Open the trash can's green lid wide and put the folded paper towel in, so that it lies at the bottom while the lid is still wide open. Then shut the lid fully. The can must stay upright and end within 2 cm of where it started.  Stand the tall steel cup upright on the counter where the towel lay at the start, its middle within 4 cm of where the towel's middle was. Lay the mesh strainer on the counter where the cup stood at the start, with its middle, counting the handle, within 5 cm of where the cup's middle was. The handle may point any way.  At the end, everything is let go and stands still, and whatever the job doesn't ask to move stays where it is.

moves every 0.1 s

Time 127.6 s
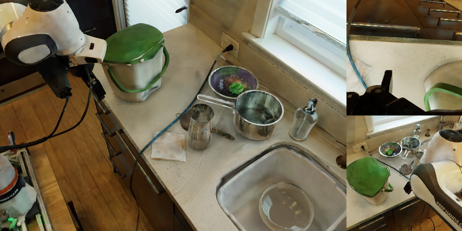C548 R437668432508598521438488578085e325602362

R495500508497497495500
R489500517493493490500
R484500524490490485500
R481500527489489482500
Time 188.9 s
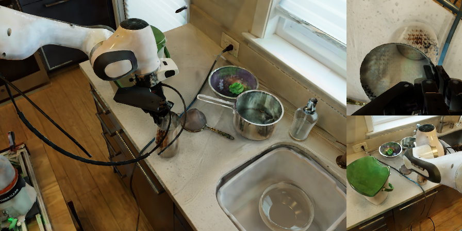C548 R486691419513599492411515543006e368593388

R494505499501503498495
R493505499
R493505499501502499535
R493505499501502499535
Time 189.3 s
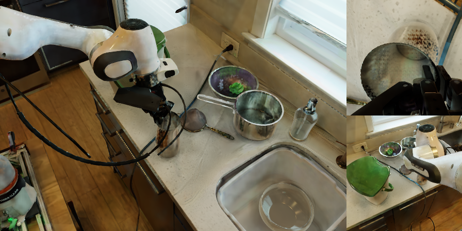C548 R487691419513599492411515543008e368593388

R493505499501502499533
R493504499501502499524
R494502499500501499516
R495500499500501499507
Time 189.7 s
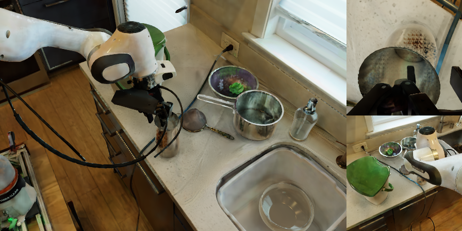C548 R485692419514599493412516545041e367593387

R498499500
hold
hold
hold
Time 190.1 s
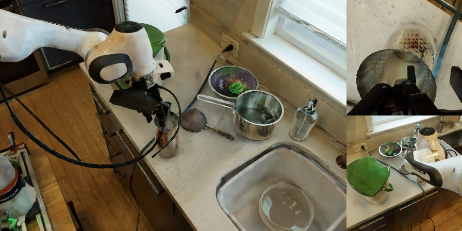C548 R484692419515599493412516545040e366593387

hold
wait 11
R501498500
R501498500
hold
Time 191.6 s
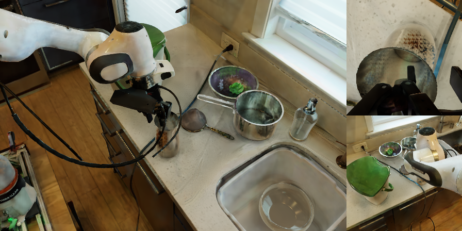C548 R485692419515599493412517545040e366593387

hold
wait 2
R497481501
R495461502
R502455506504497502500
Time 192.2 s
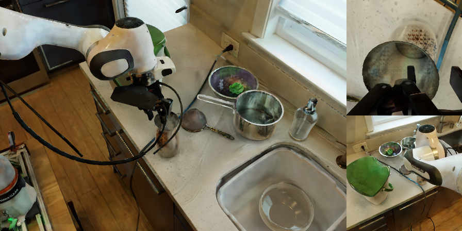C548 R486688420515599493413517545040e366593387

R508454509508494502500
R519468513514489504509
R529481515518486505509
R525493511514488505507
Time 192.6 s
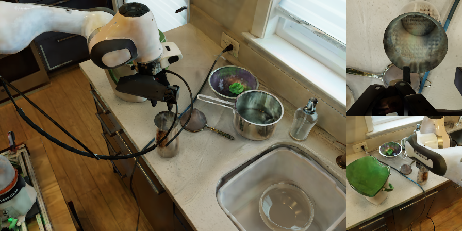C548 R492677423515599505409512541049e367593387

R532499513514488505505
R536500518516486505506
R541498521519484505510
R547496521521483505506
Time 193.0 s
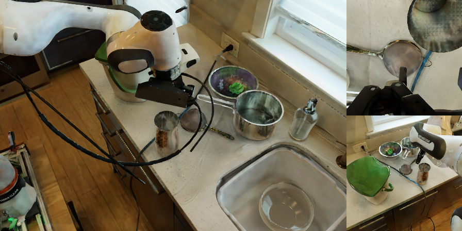C548 R501677428510597522405503531058e378595390

R549496519521482505509
R550497519521482504505
R547503518521482503509
R542508517522482503505
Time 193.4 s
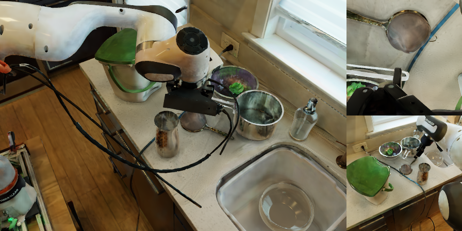C548 R512677432503592539402495519067e391600393

R534517515522482503507
R528523514522482502500
R519531512523483502505
R513537512523483501500
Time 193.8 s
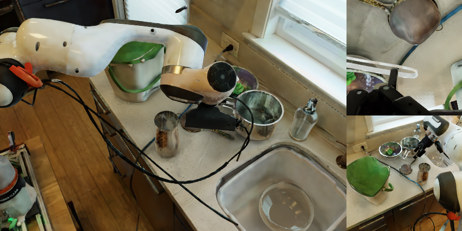C548 R519685435492583556401488502074e406609393

R508525509518487500500
R506524508517488500500
R504520508516489500500
R502518508516489499500
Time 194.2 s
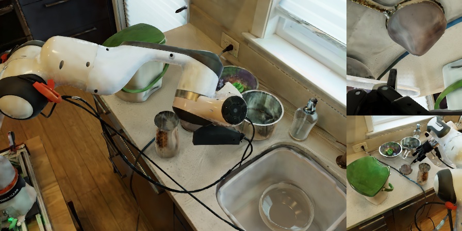C548 R520697437482572567402486488076e416618391

R503516506514491499500
R503513507512493499505
R502508508510494499505
R502504509509495498500
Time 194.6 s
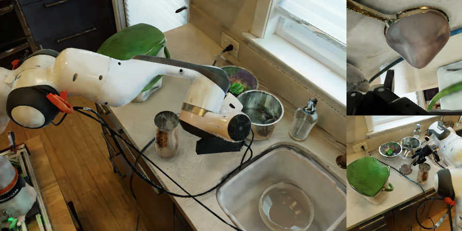C548 R520703438477567571403486482081e421623389

R501502509508496498500
R501500508508496498500
R500500507508497498500
R501500506508497498500
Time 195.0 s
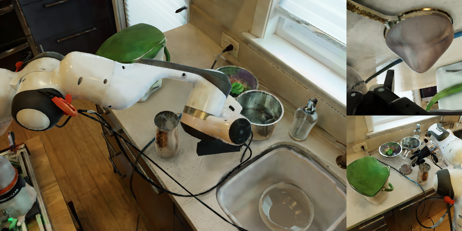C548 R519707441475565572403487479081e422625389

R501501505507497498500
R501498504506498499500
R501496503506498499500
R502493503506498498500
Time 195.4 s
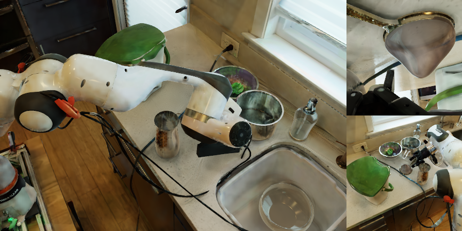C548 R519708441474564573403487478081e423627389

R502492502505498498500
R502492502505499498500
R502492502505499498500
R501494501504499498500
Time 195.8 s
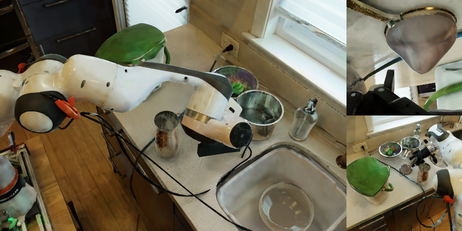C548 R520707442475562574403488477081e423627389

R501497500503499499500
hold
hold
hold
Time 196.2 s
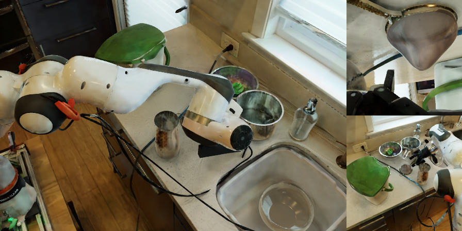C548 R520706442474560575404489476081e424627389

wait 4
R496509511
R492518522
R492518522
R491523525
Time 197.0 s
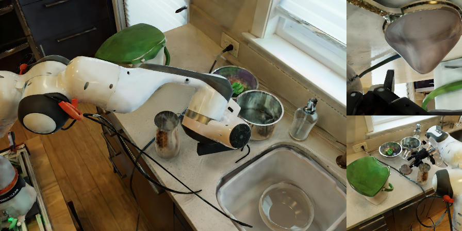C548 R518709446472559576404488474081e424628390

R491524526
R491524525498502498500
R490524525498502498500
R493518517498502498470
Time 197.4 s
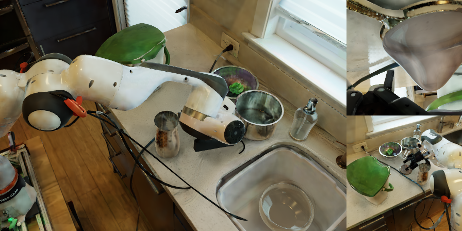C548 R516715454472559575404488474079e424629393

R495512509498502498470
R498507502499502498473
R499505499499502498482
R498506498498502498484
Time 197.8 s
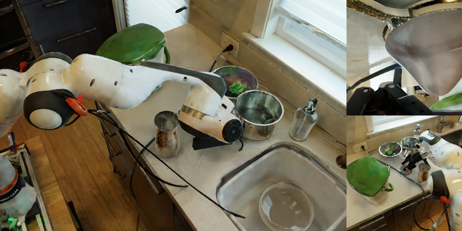C548 R516716456472559576404489474066e424629393

R498506497498502498485
R498507497498502499485
R497507497498502499486
R497508498498501499487
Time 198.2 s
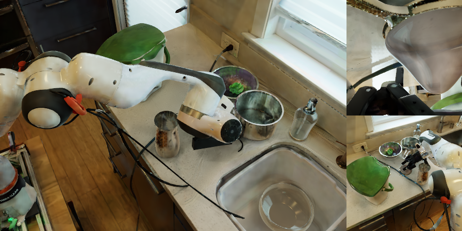C548 R516715456474559576404489476062e424628393

R497508498498500499488
R497509498498500500489
R496509498498499500490
R496510498498499500491
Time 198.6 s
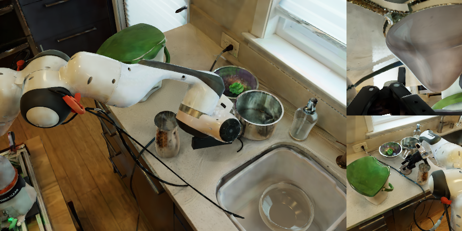C548 R516715456475559576403490476058e423627393

R496510497498499500492
R496511497498499500493
R496511497498499501494
R496511497498499501495
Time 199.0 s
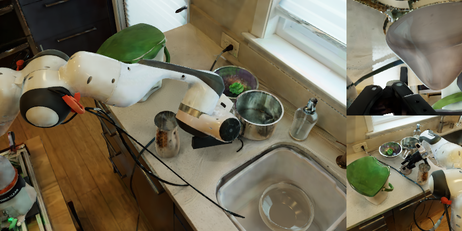C548 R516714456475559576403490476054e423627393

R496512497
R496512497
R496513497
R496513496
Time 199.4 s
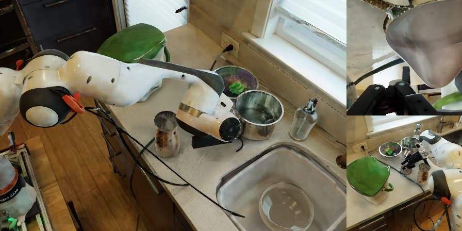C548 R516714456475559577403491476050e423627393

R496513496
R496513496
R496513496
R497513496
R497513496
R496513496
R494513490498496501500
R491513484498493501500
R490513477498491501500
R490513471497490501500
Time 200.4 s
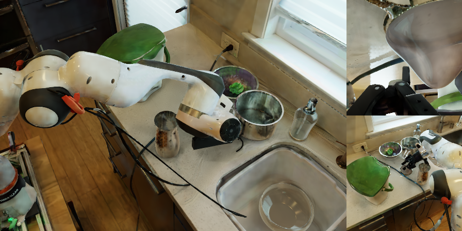C548 R515714455474559576404492473050e423627393

R492513470497491502500
R495512476497493502500
R496512479497493502500
R496511482497493502500
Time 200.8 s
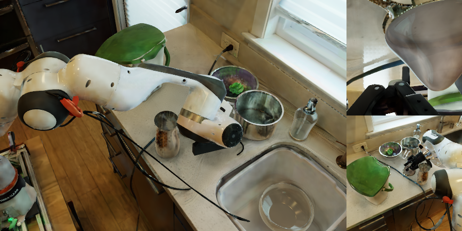C548 R513715450471560575405492470051e423627391

R497511482497493502500
R497511481497493502500
R498510480498493502500
R498510480498493502500
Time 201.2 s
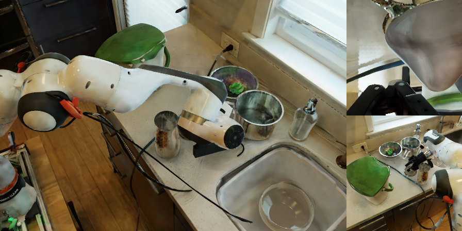C548 R512715447469560574406492467051e424627391

R499510483498494502500
R500510487497495502500
R500510489497496502500
R500510490497496502500
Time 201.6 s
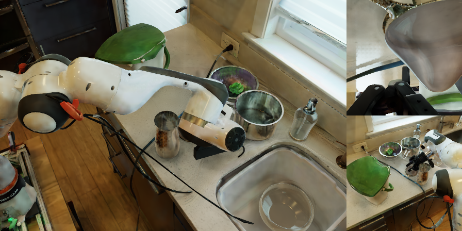C548 R512715446468560574406492466051e424628390

R500510491497496502500
R500510491497496502500
R500510491497497502500
R501509493498498502500
